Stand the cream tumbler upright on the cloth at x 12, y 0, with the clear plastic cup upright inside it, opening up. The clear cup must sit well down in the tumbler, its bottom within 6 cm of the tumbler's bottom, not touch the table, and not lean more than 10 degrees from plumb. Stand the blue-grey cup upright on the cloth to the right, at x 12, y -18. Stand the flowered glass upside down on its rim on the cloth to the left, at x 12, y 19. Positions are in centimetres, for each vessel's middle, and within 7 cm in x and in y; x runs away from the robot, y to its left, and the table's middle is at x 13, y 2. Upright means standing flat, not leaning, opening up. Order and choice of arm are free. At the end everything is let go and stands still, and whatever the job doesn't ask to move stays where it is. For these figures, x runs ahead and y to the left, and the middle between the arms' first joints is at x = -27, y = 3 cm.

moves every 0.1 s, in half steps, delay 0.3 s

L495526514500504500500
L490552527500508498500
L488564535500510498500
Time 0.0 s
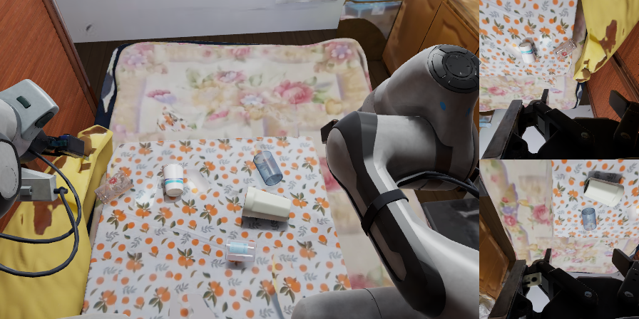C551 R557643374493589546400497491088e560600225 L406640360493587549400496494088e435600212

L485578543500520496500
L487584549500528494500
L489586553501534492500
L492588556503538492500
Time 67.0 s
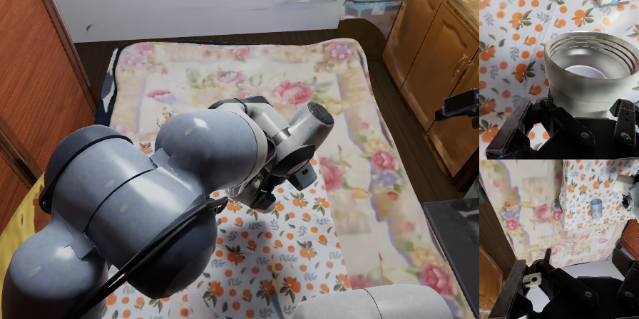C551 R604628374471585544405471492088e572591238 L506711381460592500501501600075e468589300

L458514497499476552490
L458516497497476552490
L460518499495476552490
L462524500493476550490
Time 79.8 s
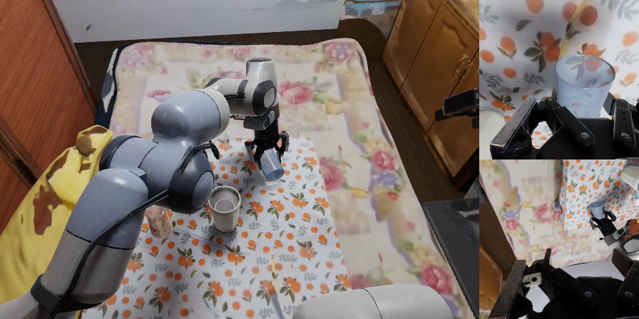C551 R604628374471585544405471492088e572591238 L523730424512594468594500535065e460632344

L489482483
L491482485
L493484490
L493486492
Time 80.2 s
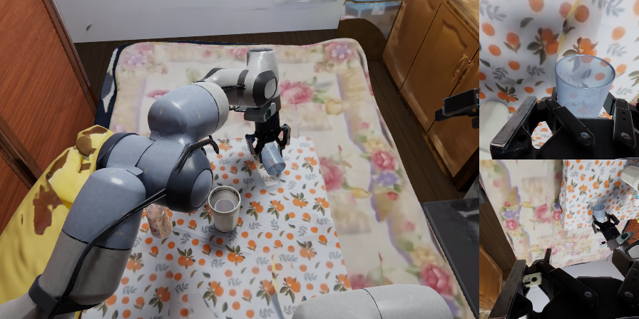C551 R604628374471585544405471492088e572591238 L523724424512594468594500534065e460630343

L494492494
L496498494
L498502496
hold
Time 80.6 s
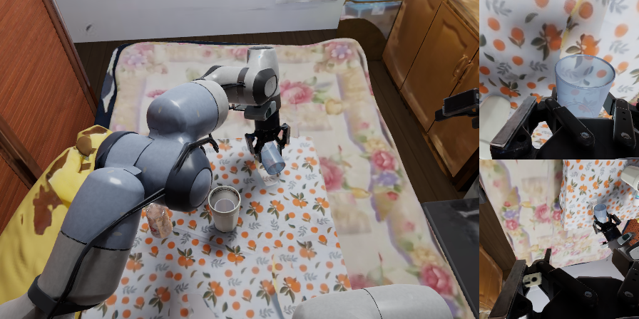C551 R604628374471585544405471492088e572591238 L522722423511594467593501536065e460628343

L502504502
L504502506
L504502506
L504502506
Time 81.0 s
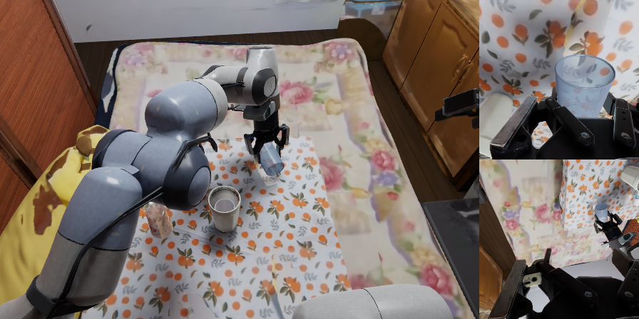C551 R604628374471585544405471492088e572591238 L522722422511594466593502536065e460627342

L504502506
L502502504
L502502504
hold
hold
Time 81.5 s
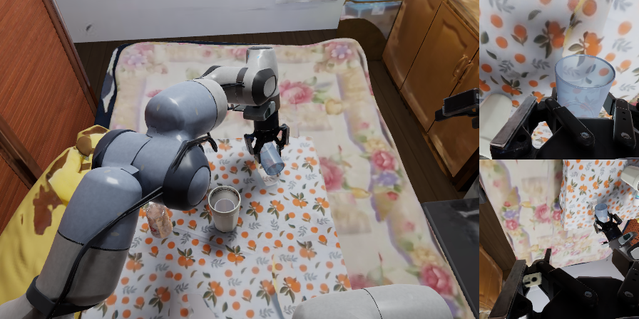C551 R604628374471585544405471492088e572591238 L522722422511594467593502536065e459627342

L505486492498488502490
L507472482494476504490
L510468473488462505490
L510468465484454507490
L509472460480450507490
L507478458476448506490
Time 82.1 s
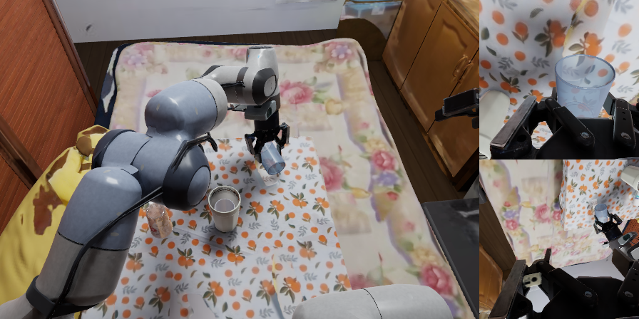C551 R604628374471585544405471492088e572591238 L522721422511594467591504541065e459626342

L507482458474448506490
L505484458473446508490
L505484460473448508490
L507482460473448510490
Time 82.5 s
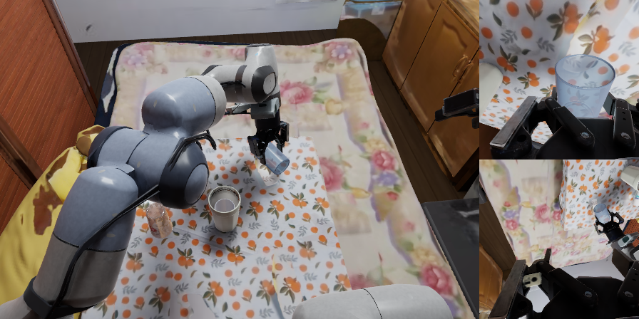C551 R604628374471585544405471492088e572591238 L524718419515592464578511561065e459624341

L505482460471448510490
L507482460471448512490
L505482460471450512490
L504482462471450514490
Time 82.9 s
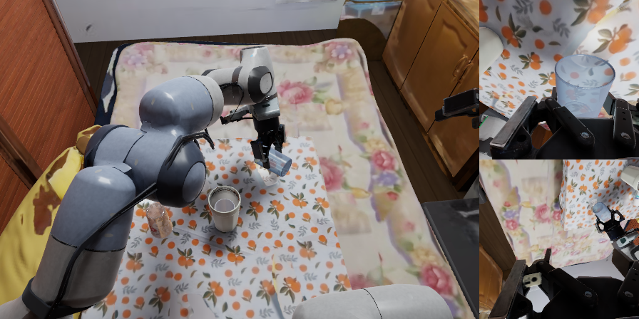C551 R604628374471585544405471492088e572591238 L525718415520589459559523578065e458623341

L506482462471450514490
L506482462469450514490
L506484462469452514490
L506484462469452514490
